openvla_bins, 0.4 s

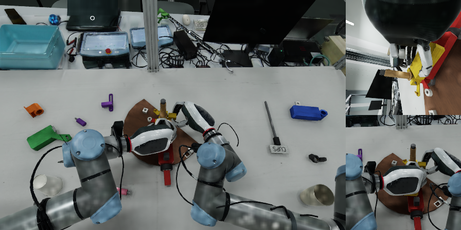R 3 6 858, -93 8 35, 11 -87 48, 23, tips -30 116 187, -30 154 189, -52 159 185, -19 106 114, -62 116 85. L -48 51 805, 0 1 100, -100 -7 0, 63, tips -66 -92 182, -64 -173 186, -84 -159 173, -37 -102 119, -79 -117 77. Camera 844, 5 -50 -86

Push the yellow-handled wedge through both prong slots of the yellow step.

131 129 127 128 128 128 0 128 128 128 128 128 128 128 128 128 128 128 128 128 128 128 128 128 128 128 128 128 146 128 128 128 128 128 128 128 128 128 128 128 128 128 128 128
